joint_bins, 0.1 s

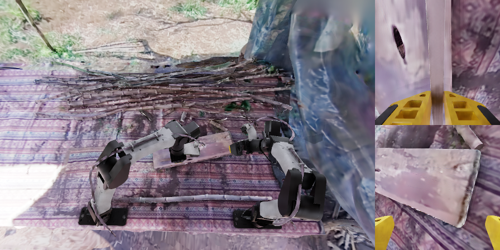R joints -7 86 49 -34 -39 -23, 311 -263 88, 34 59 -73, 47 -78 -41, 93. L joints -51 120 99 -69 0 29, 252 19 64, -1 0 -100, -99 -17 1, 11. Camera -95 -19 957, 51 0 -86, 2 -100 1

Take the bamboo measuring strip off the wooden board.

128 128 128 128 128 128 255 132 119 116 130 128 110 13
